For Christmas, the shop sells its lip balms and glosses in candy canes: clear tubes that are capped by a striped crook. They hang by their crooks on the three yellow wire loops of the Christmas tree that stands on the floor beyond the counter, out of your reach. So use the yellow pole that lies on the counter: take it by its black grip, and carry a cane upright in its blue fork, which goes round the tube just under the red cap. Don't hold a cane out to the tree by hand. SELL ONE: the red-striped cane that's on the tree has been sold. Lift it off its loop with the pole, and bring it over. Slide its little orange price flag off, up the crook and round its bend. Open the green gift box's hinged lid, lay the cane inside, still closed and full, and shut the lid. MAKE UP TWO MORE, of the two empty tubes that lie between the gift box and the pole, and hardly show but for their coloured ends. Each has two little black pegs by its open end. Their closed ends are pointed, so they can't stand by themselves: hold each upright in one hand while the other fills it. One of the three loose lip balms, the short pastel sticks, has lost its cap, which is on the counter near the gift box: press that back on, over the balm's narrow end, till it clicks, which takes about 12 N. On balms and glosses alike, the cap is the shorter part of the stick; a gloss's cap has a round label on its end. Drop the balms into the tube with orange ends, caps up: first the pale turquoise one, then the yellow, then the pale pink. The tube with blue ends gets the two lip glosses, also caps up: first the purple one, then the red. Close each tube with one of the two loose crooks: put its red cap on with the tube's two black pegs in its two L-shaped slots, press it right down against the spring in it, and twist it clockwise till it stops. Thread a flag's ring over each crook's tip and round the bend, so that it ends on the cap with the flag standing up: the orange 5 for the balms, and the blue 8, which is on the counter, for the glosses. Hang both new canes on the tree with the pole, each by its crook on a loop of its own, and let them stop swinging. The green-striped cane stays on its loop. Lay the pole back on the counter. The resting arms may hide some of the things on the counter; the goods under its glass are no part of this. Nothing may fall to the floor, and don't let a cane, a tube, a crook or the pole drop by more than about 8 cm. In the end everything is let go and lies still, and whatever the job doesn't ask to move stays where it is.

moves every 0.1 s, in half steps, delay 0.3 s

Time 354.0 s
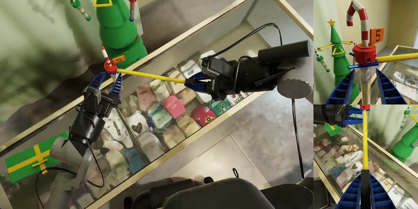C575 R523667308426566513518500598016e624641261 L463672321535503593594499465047e422685193

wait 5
L490500484e496498480
L475500448e482484441
L469498422e472468413
L480502434e478470427
L494502468e490484465
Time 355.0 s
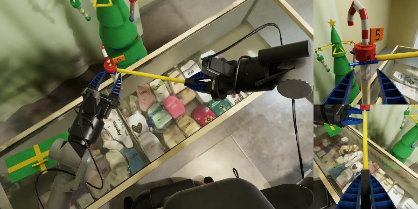C575 R523667308426565514518500598016e624641261 L461672316535502593593498465047e420684189

L499502491
hold
hold
hold
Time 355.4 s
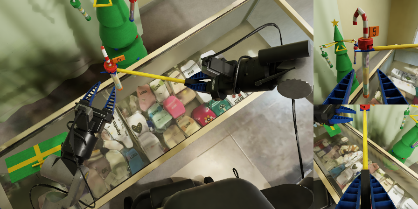C575 R523667308426565514518500598016e624641261 L458672308535503594594499465047e417680180

R492502510500504500490
R487504521
R488506517498504499490
R488506517498504499490
R487508521500504500490
R486508525500506500490
